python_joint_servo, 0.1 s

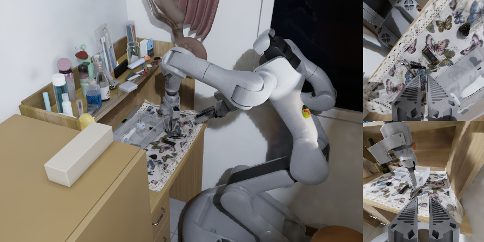R joints -113 3 4 -156 -9 -32 22, 346 -182 91, 82 21 -53, 25 -97 -1, 38. L joints -54 -5 129 -72 39 -48 -21, 478 -88 50, 11 -9 -99, 75 66 3, 19. Camera -124 1236 1090, 31 -77 -56, -93 -37 0
right.servo_j([-1.977, 0.049, 0.068, -2.716, -0.156, -0.563, 0.384])
right.gripper.move(0.038)
left.servo_j([-0.936, -0.082, 2.246, -1.248, 0.672, -0.844, -0.360])
left.gripper.move(0.019)

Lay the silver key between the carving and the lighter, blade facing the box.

left.servo_j([-0.924, -0.100, 2.246, -1.187, 0.822, -0.910, -0.195])
